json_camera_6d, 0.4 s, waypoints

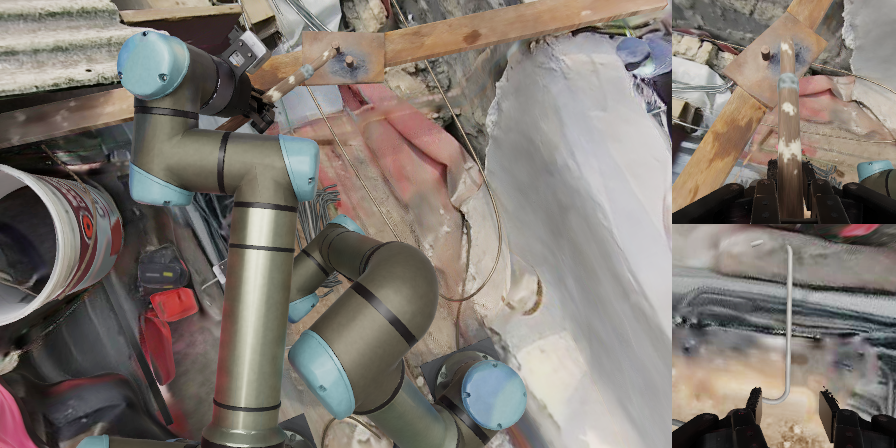R -183 70 1496, -8 4 100, -52 -85 -1, 49. L -117 -190 1016, 30 -5 95, 64 75 -17, 22. Camera 1499, 0 -19 -98
{"right": {"position": [-0.183, 0.070, 1.496], "rotation": [-0.850, 0.520, -0.091, -0.521, -0.853, -0.006], "gripper": 0.049}, "left": {"position": [-0.117, -0.190, 1.016], "rotation": [0.709, -0.657, -0.256, 0.637, 0.753, -0.166], "gripper": 0.022}}

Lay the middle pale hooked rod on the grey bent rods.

{"right": {"position": [-0.188, 0.072, 1.578], "rotation": [-0.849, 0.520, -0.092, -0.522, -0.853, -0.005], "gripper": 0.050}, "left": {"position": [-0.117, -0.190, 1.016], "rotation": [0.709, -0.657, -0.257, 0.638, 0.753, -0.164], "gripper": 0.000}}
